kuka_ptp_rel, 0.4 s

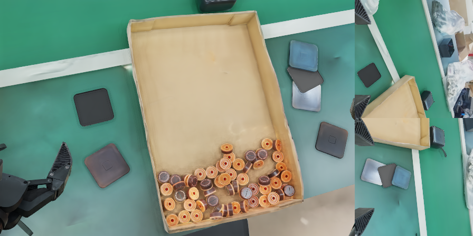R joints 22 -13 -28 -157 -11 89 29, 345 -321 173, 67 16 -73, 15 -99 -8, 99. L joints 54 8 45 -161 24 49 -34, 273 321 228, 79 -23 -56, -28 -96 0, 108. Camera 146 216 859, 22 -19 -96, -5 -98 18

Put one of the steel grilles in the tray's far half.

R: PTP_REL {A1 -3.35, A2 -11.20, A3 -5.34, A4 20.08, A5 -64.29, A6 -1.57, A7 -60.12}
R: GRIP(90.1)
